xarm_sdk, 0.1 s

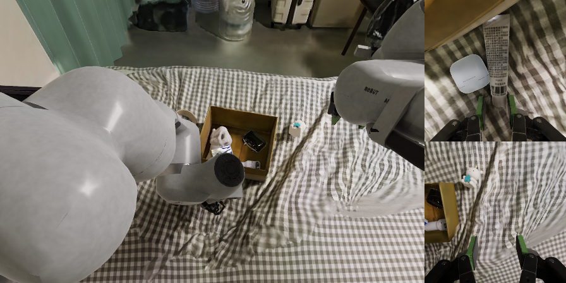R 470 -345 278, 20 -6 -98, -27 -96 0, 58. L 398 50 14, 24 27 -93, -62 -70 -36, 34. Camera 53 3 834, 55 -2 -83, -4 -100 0
right.set_servo_cartesian([469.8, -345.3, 278.4, 180.0, -12.2, -15.4])
right.set_gripper_position(560)
left.set_servo_cartesian([398.4, 50.3, 14.3, -158.9, -0.3, -41.9])
left.set_gripper_position(334)

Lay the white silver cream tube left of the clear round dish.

right.set_servo_cartesian([469.7, -345.2, 278.3, 180.1, -12.1, -15.4])
right.set_gripper_position(557)
left.set_servo_cartesian([399.1, 47.7, 6.9, -159.2, 0.0, -41.9])
left.set_gripper_position(0)
